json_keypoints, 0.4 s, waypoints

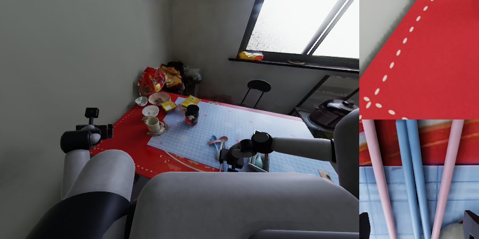R 307 -198 39, 0 0 -100, 32 95 0, 60. L 410 468 200, 70 33 -63, 25 -94 -22, 89. Base. Camera 61 59 627, 71 1 -71, 1 -100 0
{"right": {"points": [307.4, -198.0, 159.0, 294.6, -235.5, 38.9, 320.3, -160.0, 39.1]}, "left": {"points": [326.0, 428.1, 275.9, 423.6, 416.0, 188.1, 396.7, 519.2, 211.9]}, "base": [0.0, 0.0, 0.000]}

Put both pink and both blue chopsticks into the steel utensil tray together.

{"right": {"points": [304.5, -201.2, 139.7, 290.7, -239.5, 20.0, 316.8, -163.7, 19.5]}, "left": {"points": [326.1, 428.1, 275.9, 423.7, 416.0, 188.1, 396.8, 519.2, 212.0]}}
